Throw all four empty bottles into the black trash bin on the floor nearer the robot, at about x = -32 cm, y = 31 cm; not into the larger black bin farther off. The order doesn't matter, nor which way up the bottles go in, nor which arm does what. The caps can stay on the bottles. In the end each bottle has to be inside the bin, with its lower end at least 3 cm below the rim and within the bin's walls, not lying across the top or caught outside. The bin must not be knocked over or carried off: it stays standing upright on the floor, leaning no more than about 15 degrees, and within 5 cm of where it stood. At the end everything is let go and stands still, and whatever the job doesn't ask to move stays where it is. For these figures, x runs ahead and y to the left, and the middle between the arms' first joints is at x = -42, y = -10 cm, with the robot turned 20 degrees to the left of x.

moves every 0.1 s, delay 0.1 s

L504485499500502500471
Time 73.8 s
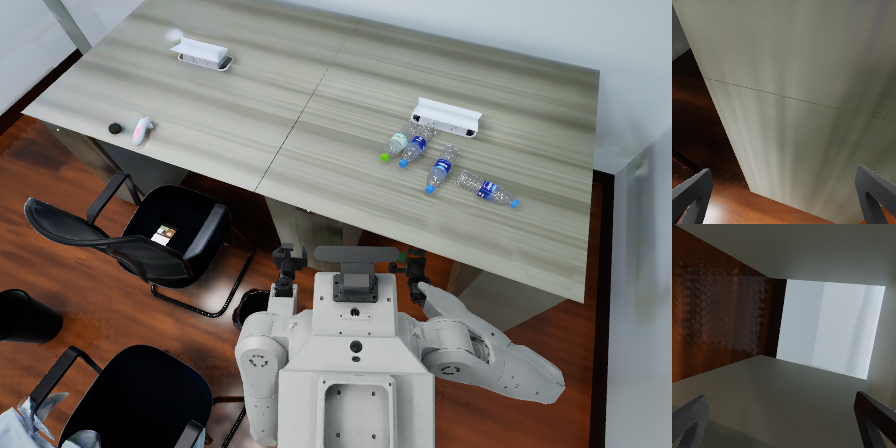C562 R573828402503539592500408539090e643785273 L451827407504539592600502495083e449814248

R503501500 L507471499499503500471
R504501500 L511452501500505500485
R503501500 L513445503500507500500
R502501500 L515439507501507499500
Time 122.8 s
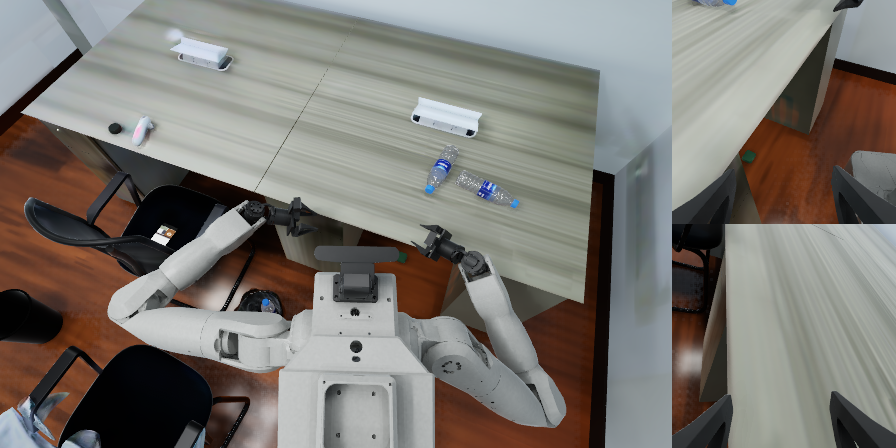C562 R565765390433537564550459576060e638786262 L481766403592538507509497400060e356748321

R537493514495502503500 L520489512496490496500
R528496512497502502500 L516492507497494496500e508517507
R526496509497501501500 L521492508498494498500e512522512
R530495508496501502500 L528494512498491499500
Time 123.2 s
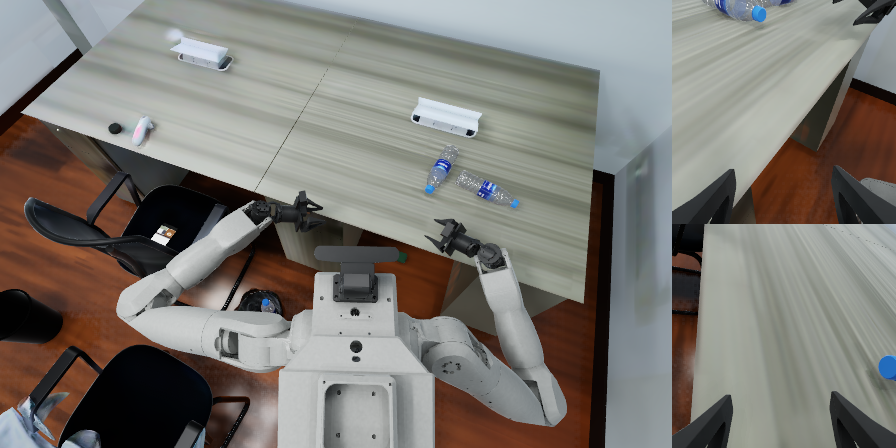C562 R576764393432538563553466578060e639786264 L487763408591536519522493403060e359754325

R538494511497502502500 L535492511498491498500
R529498509498502501500 L528490506499495497500
R527498507497501501500 L527490506499496499500
R531497507496500502500 L531492509499494500500
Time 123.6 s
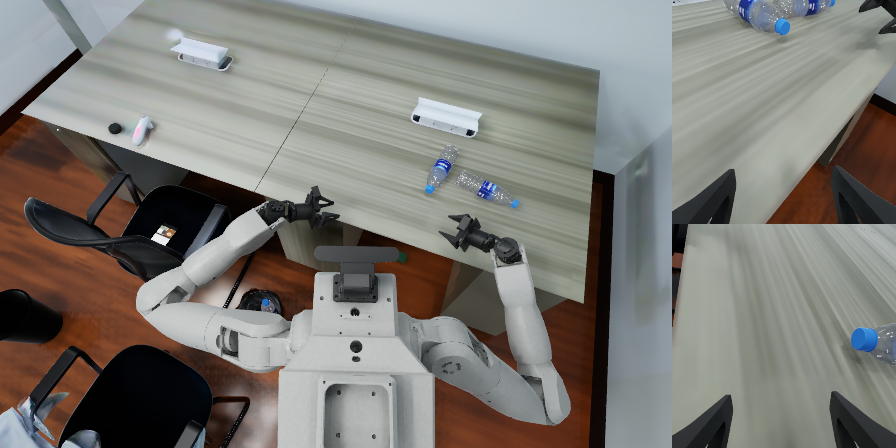C562 R588762396432540561555472579060e642784265 L499762412589536527533490406060e367764332

R539495510497501502500 L536489510500493500500
R529498508 L532489503500497499500
R527499507498501501500 L531491502499498499500
R532499508496500501500 L532493507499495500500
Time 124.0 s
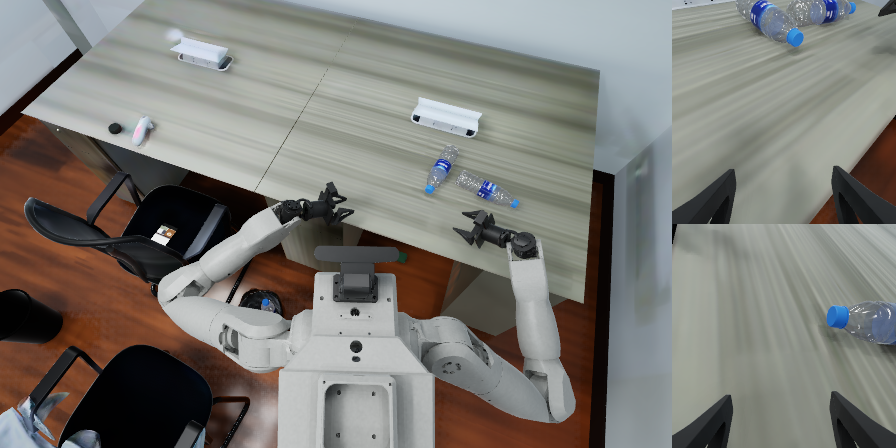C562 R602761399431541560556478580060e645781268 L512760416585537536542490410060e379774343

R539497510496501501500 L537492508500495501500
R530497508e504497507 L532492503499498499500e522504526
R526499507498501501500e502499507 L529492505499497499500e519499526
R531499509498501502500 L527491512500495501500
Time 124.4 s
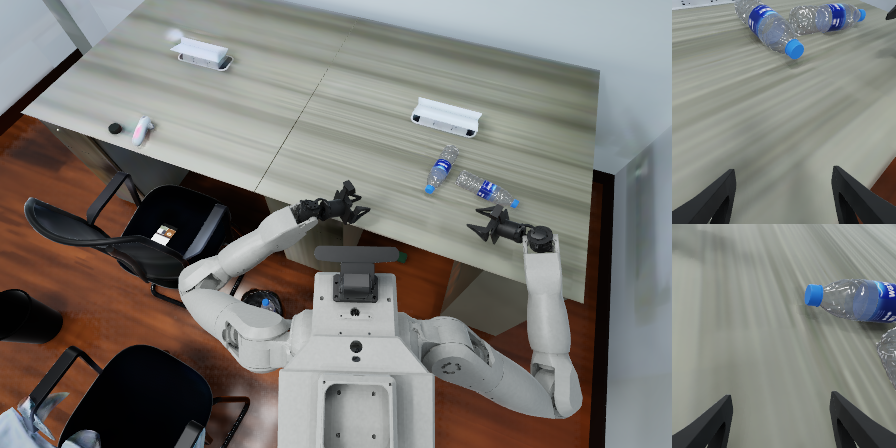C562 R614760402430542558557482580060e648777271 L524760418582540540548488413060e390779352

R539501512497501502500 L532491515501494501500
R529501508 L532493503500498499500
R527498508499501501500 L532496501499498499500e521495524
R531500508498501502500 L532498508499495500500e522491528
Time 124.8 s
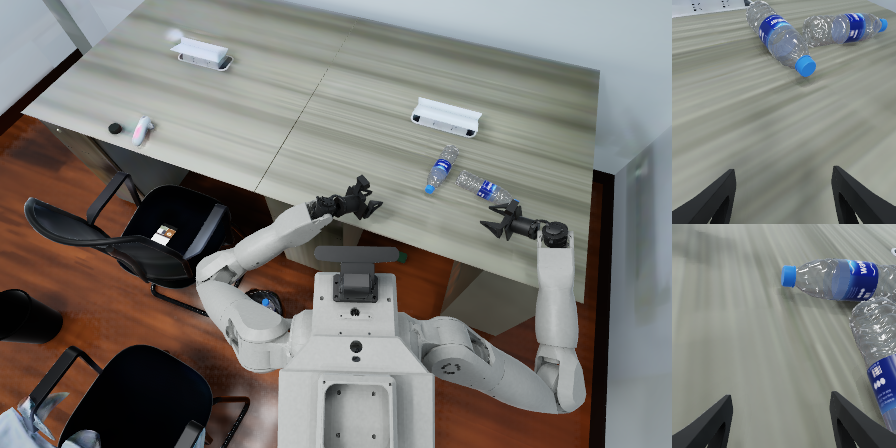C562 R624760405430542557557486581060e650775274 L535759419581540544552487416060e400781359

R539501511497501502500 L534494515500493501500
R529501508 L528488511501496499500
R527499508498501500500 L531495505500498499500e525495521
R530501508498500501500 L533502506499496500500e527493522
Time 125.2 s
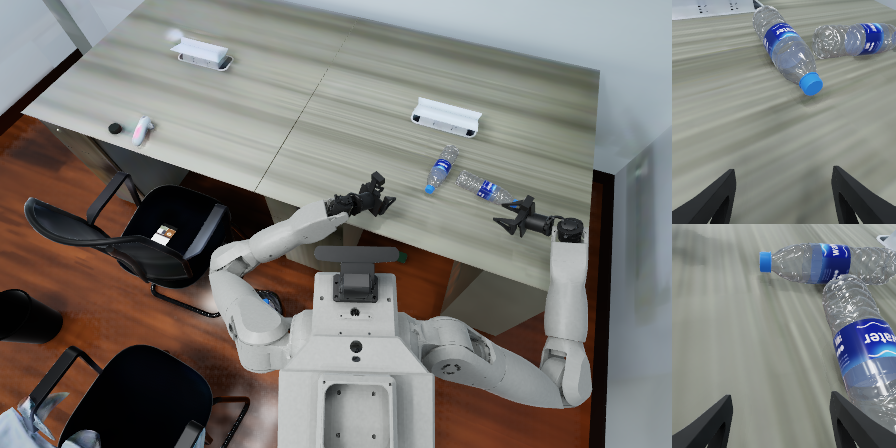C562 R636761408429542556559491580060e653771277 L547759423577541550558487420060e411780367

R538503511497501501500 L533499513499494500500
R529501508 L527492510500496499500
R527499508499501500500 L530497505500497499500
R530501508498500501500 L532502507500496500500e529495516
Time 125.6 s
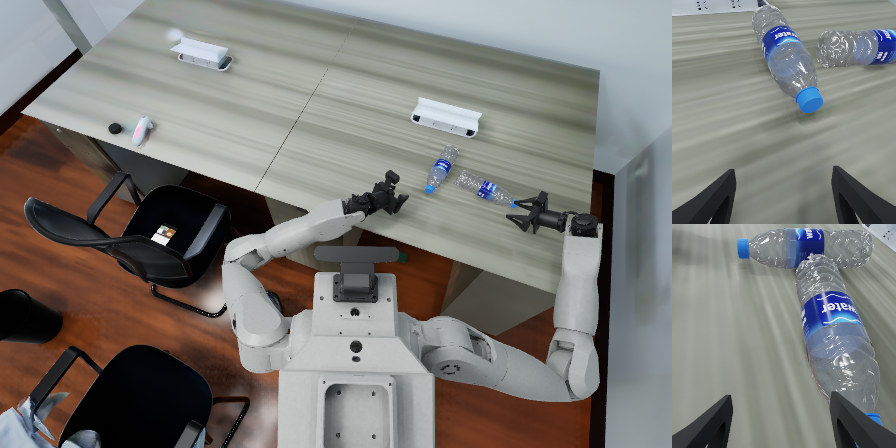C562 R648762411429543555559494580060e656766282 L558760427573542555564487425060e422780373

R534504509 L531505510499495500500e529493516
R529500508499501501500 L527498508499497500500
R522499506 L521495507500497499500
R518501505499500500500 L518499505
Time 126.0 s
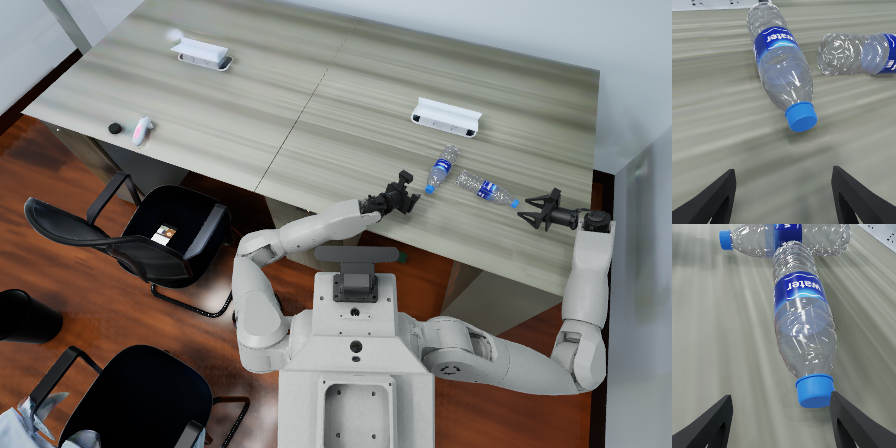C562 R660764415428543555560498580060e659761286 L569763430569543559569486429060e432779377

R515501503 L514501504500498500500
R513500503 L510501504
R510500502 L509498503
R509501501500500501500 L508499503500499499500
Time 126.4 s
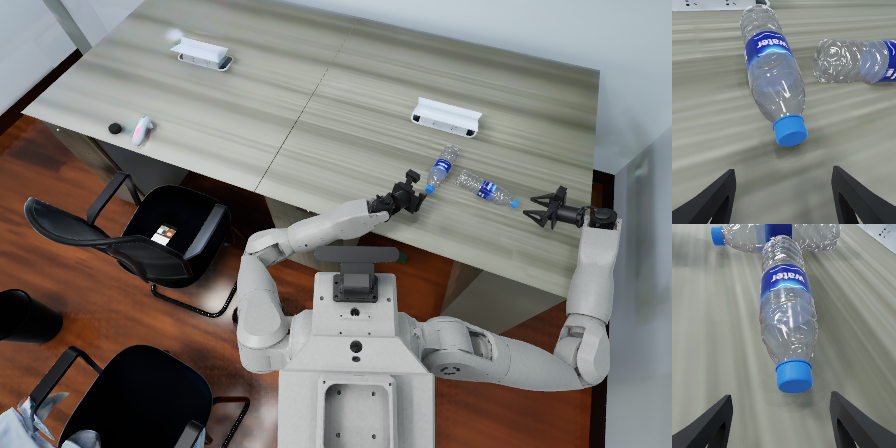C562 R664764416428544554560499580060e660758288 L573764432567544560571486430060e437780378

R508501501 L507500503
R508501501e504489502 L507500502500499500500e506494505
R508501501499500500500e505487502 L507500502e506494506
R507502500 L504497503
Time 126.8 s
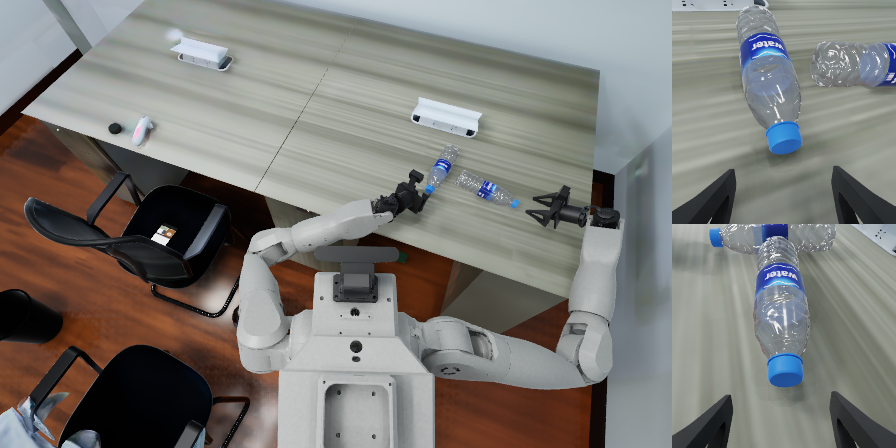C562 R666764416427543554560501580060e661756289 L575765432567544560571487431060e439779378

R504501500 L501496503
L500497502
L499497502
R501502499 L500497501
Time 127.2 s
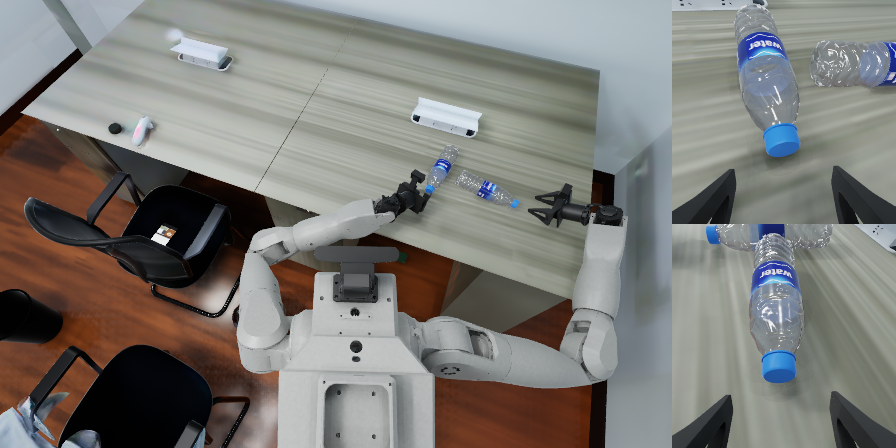C562 R667764417428544554560500580060e662753290 L576765432567544560571487431060e440779379

R501502499 L500497501
L500497501
L500498501
hold
hold
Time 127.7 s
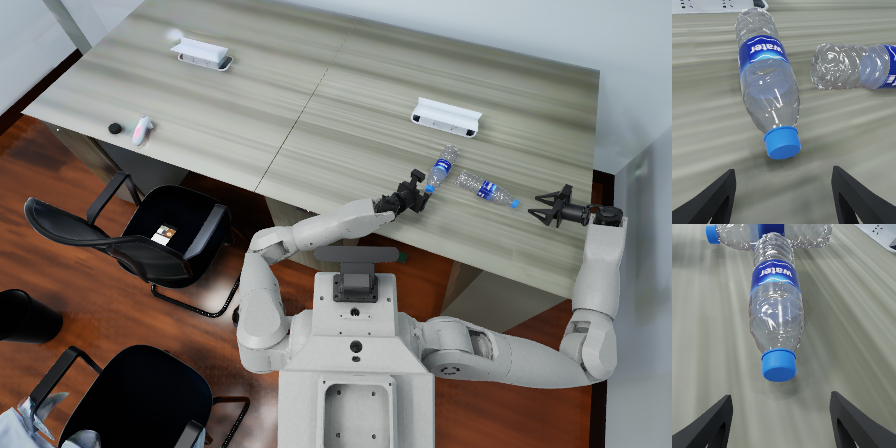C562 R667764417428544554560500580060e662754290 L576764432567543561571487431060e440779379

hold
R494507504500498500500 L505506503500496500500
R489514507500496500500 L509512507500492500500
R484518510500496500500 L516518509499493500500
R484513513 L520524509499495500500
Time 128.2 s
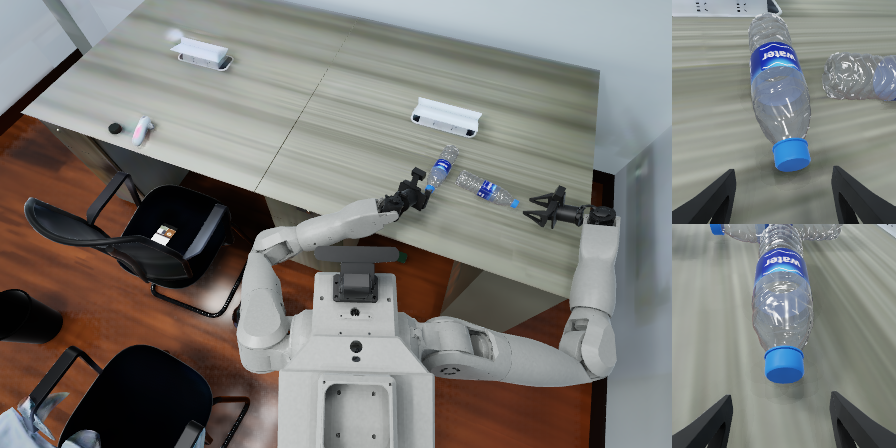C562 R662772419426544550556501583060e662754292 L579768436561543566577486438060e446780378

R484508513 L518522512499497500500e523513493
R485507511 L514517513e520511493
R486504509 L512513509
R488504508 L509511508
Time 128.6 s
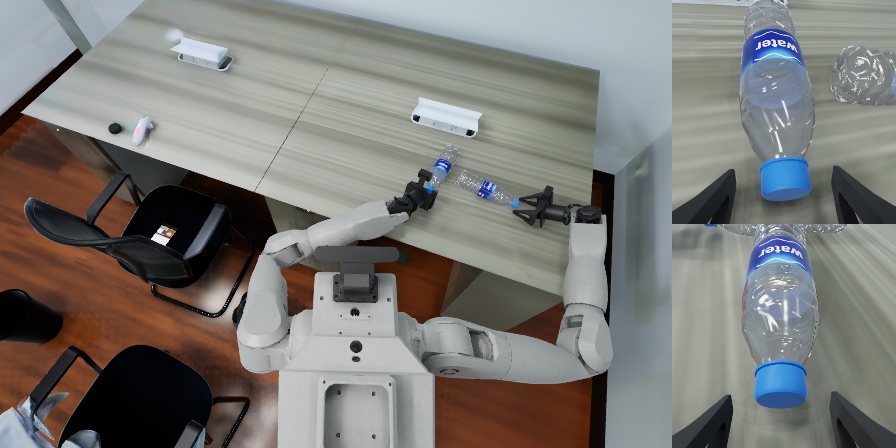C562 R658775423426544550557501582060e662755294 L584773441560544567579486440060e452783377

R493500505501499500460 L505506505500500501460
R497498503501499500460 L502503501500500501460
R500498501500500500460 L500501499501500500460
R500499500500500500469 L500501499501500500464
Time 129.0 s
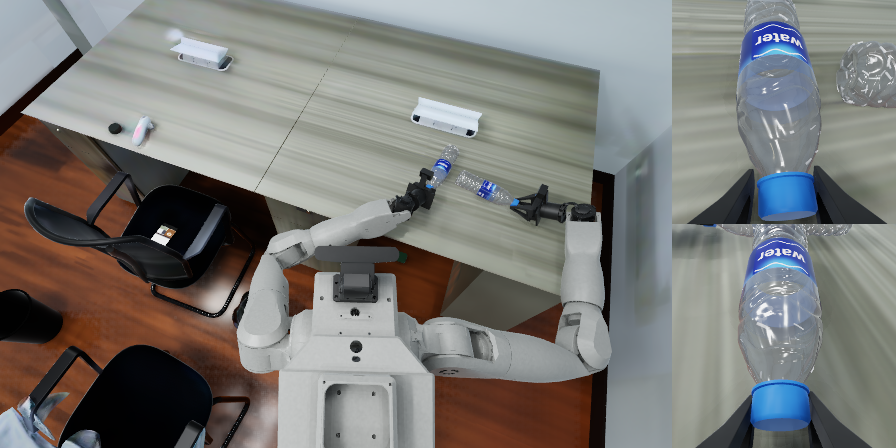C562 R656775424426544550556500583032e662755295 L585775443559544568579485440037e453783377

R499499500500500500469 L500502499500500501464
R499500500500500500469 L500502499500500501464
R500487498 L497490498
R500475496 L495479497500501500490
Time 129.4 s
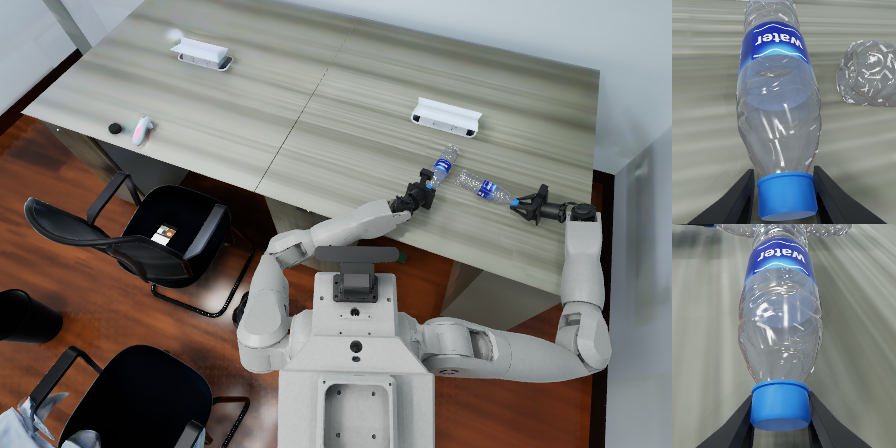C562 R657774424426544551556500583032e662754294 L585775442559544568579487440037e453783377

R500465487 L486468494501503499490e492500499
R501462480500498499490 L477463494502504499490e484499500
R502466470500498498490 L468470491501504499490
R501474467500498499490 L462479489500505501490
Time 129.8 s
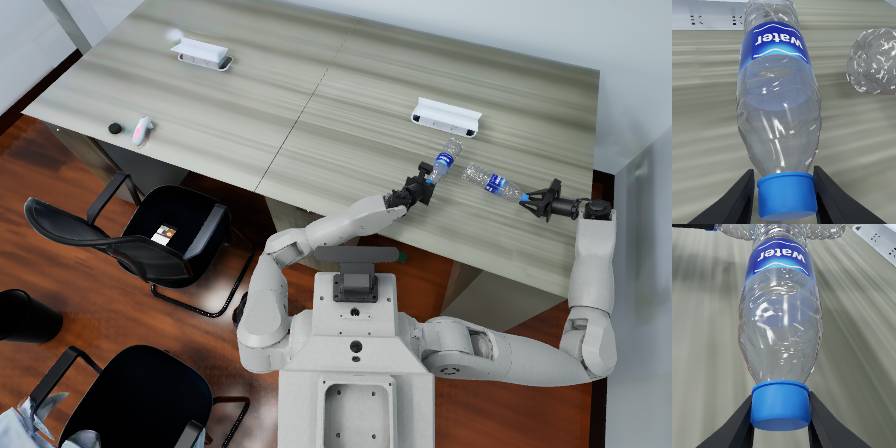C562 R658753416425543551555496584032e662754289 L578759437564542564574486434037e447782378

R498492478 L468486492500504501490
R498510492 L477490498
R499510499 L486495497e479488505
Re503492497 L491496496500502500490e481485506
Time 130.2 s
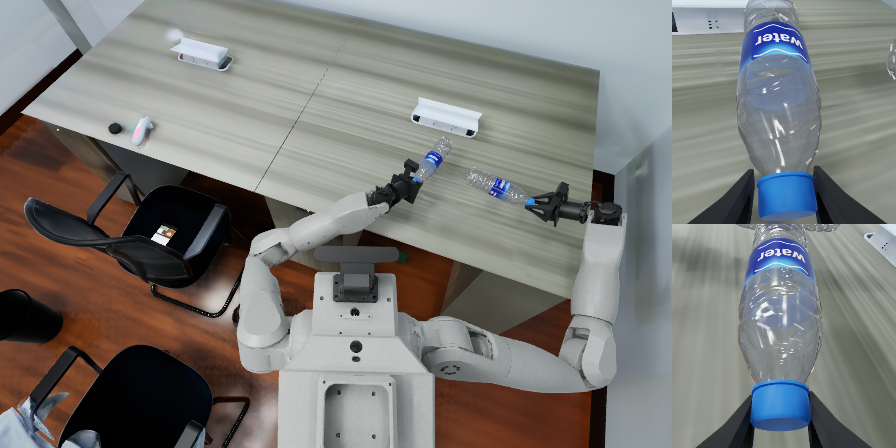C562 R657754411424543549554499584032e662755286 L569757437565543563573486434037e439780378

Re503491496 L492492496
L488492503
L490496501
L491497499501501500490e484487505
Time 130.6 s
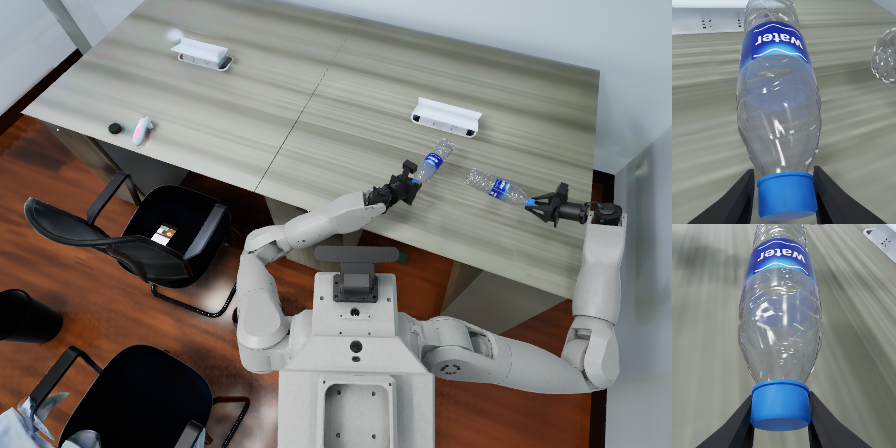C562 R657754411425544549554498584032e662753285 L567755435567542561571486431037e434776379

L492496499e483484506
L492496502
Re502495497 L495496503
Re502495498
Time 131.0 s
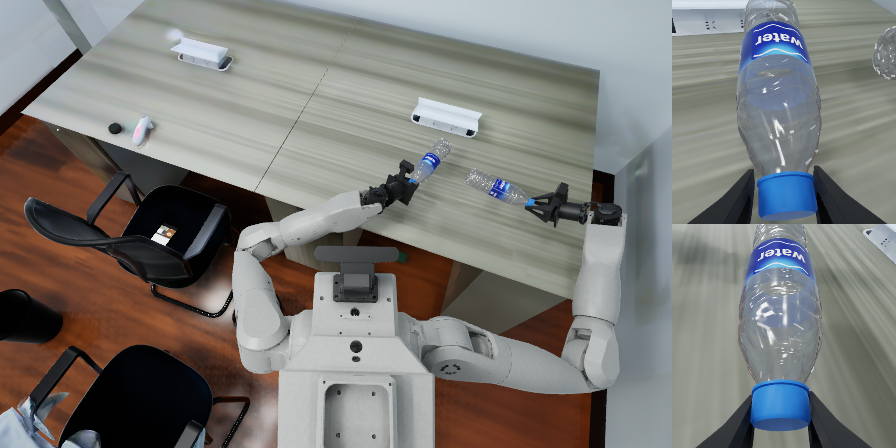C562 R657755411425543550554498584032e662753285 L565754434567542561571487431037e431773381

hold
hold
hold
hold
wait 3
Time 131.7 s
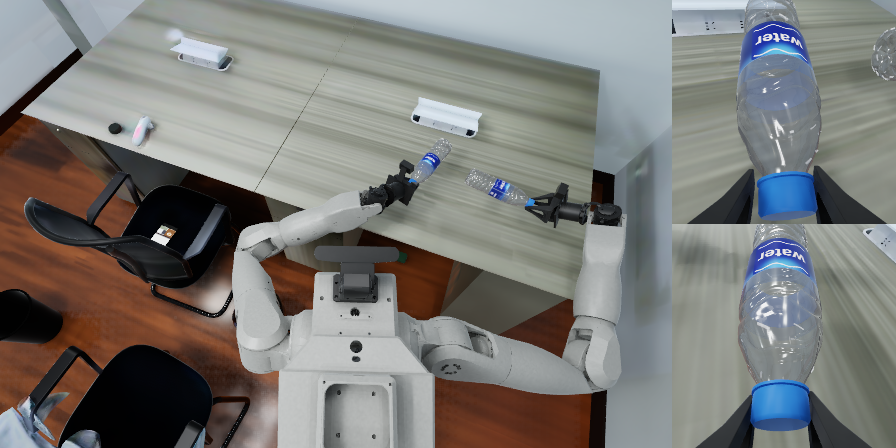C562 R657754411425543549554498584032e662752285 L565754434568542561571487430037e429773380

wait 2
L486499495500504500490
L473499489501507500490
L470500494501505501490
L468503496501504501490
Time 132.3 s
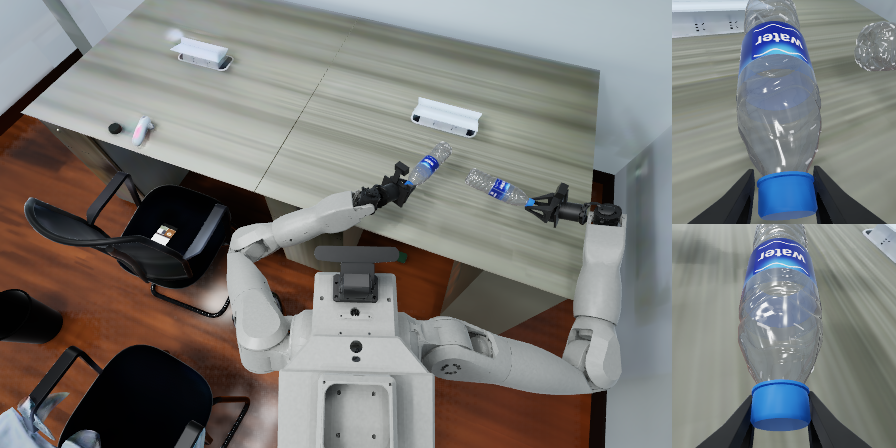C562 R657754411425543549554498584031e662752285 L558752431572541556566487426036e421771378

L467504491501507500490e455484488
L465503485501509500490e450481484
Re502494498 L468503494501505502490
Re502493497 L467501497502504501490
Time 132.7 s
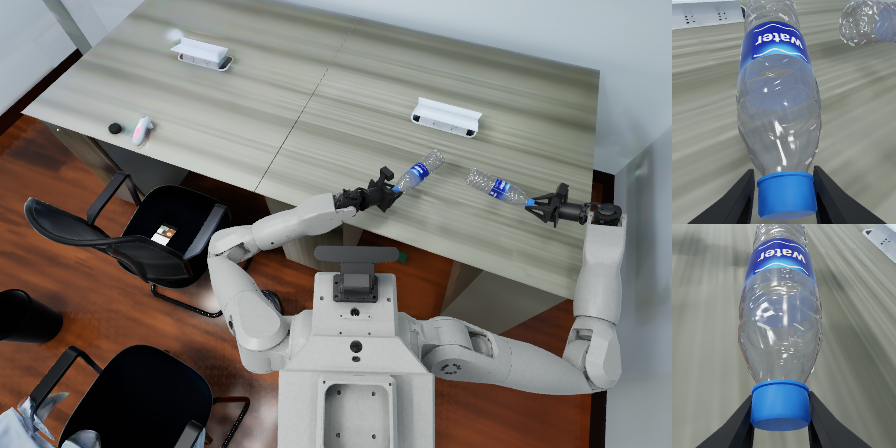C562 R657754411425543550554498584031e663752285 L546754426578541548557487419036e405767373

L468501493502507500490
L465502486501509500490
L469503496501504501490
R490500497 L469504497501504500490
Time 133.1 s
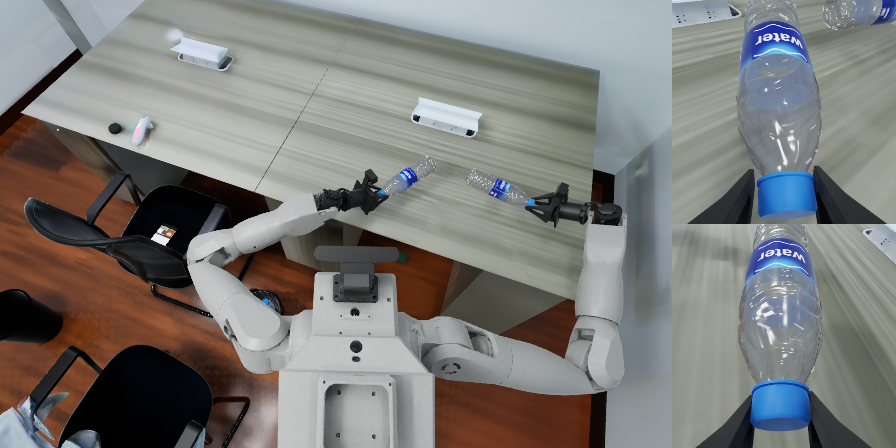C562 R657754411425544549554498584031e663751284 L534753423583539540548489413036e391762366

R480500495501499499490 L468505491501507500490
R473500492 L464506487501509500490
R482503494 L468507496501504501490
R479504493500499500490 L469508497500504500490
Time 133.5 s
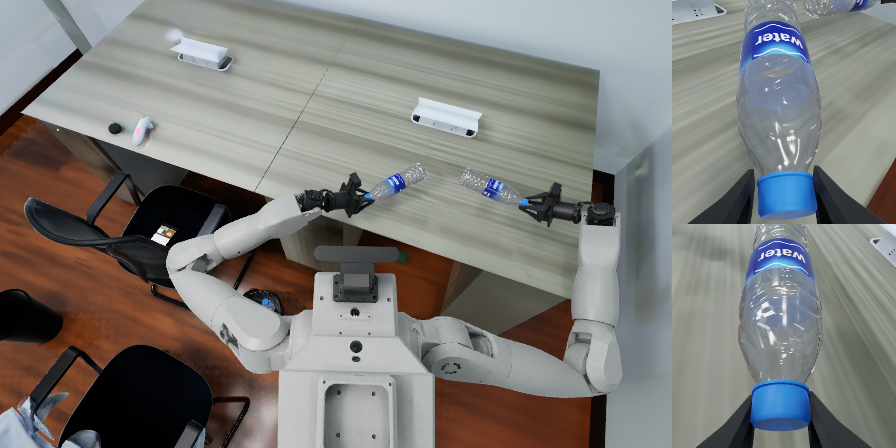C562 R649753410424543549552496585031e662754282 L523755419587538532538489408036e379757357

R472502492501499499490 L469508491501507499490
R464500489502498499490 L465509489501508499490
R474503491 L469510495500504501490
R475503492501499500490 L471510494500505500490
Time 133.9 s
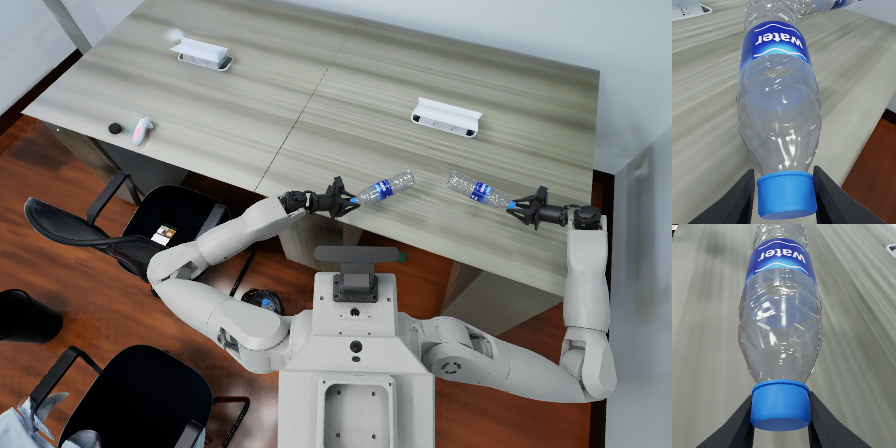C562 R637753407424543548551494586031e660758279 L511756415591536523528490405036e370752348

R471502492501499499490 L469510491501508500490
R463501489501497500490 L465513489500509500490
R473502491 L470511495500505501490
R475502492501499500490 L471511495500505501490
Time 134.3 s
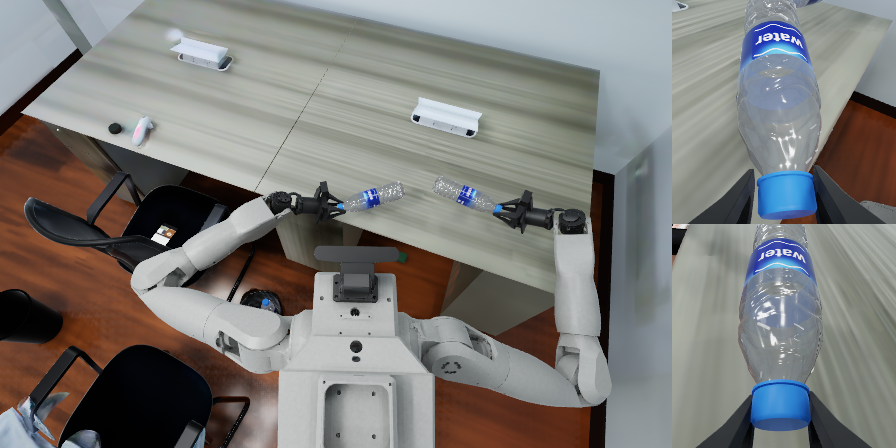C562 R625754404424544548549492587031e658762275 L499759411593534511515492401036e362747339

R470502491502499499490 L470512488501509500490
R464502489 L466514485501510500490
R473502491 L473512491500506501490
R474503492501498500490 L476512493502505503490
